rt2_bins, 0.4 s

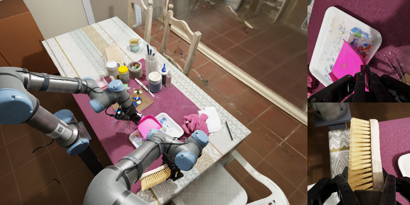R 308 -227 82, -51 11 -85, 18 98 2, 67. L 350 105 89, 16 -29 -94, -54 77 -33, 6. Camera 79 -459 1082, 35 50 -79, 82 -58 0

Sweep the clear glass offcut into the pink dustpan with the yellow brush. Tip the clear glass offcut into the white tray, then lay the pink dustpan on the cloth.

0 128 124 111 127 129 128 173 129 113 132 159 132 128 255
